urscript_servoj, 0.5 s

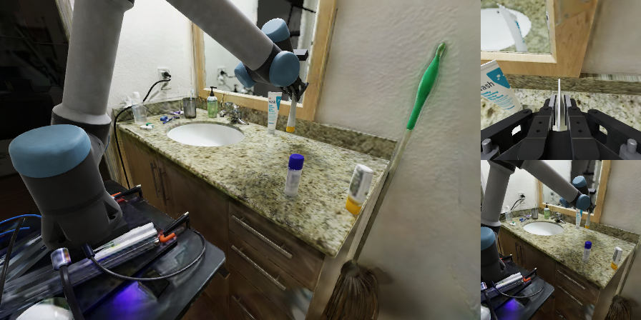R joints -205 -68 101 -164 -70 -21, 741 -104 196, 70 4 -71, 6 -100 0, 10. Camera -20 -508 328, 66 60 -45, 68 -73 2
servoj([-3.5739, -1.1859, 1.7588, -2.8564, -1.2293, -0.3689])
rq_move(225)

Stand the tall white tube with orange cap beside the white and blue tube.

servoj([-3.4648, -1.0165, 1.6783, -2.9903, -1.3469, -0.2390])
rq_move(254)
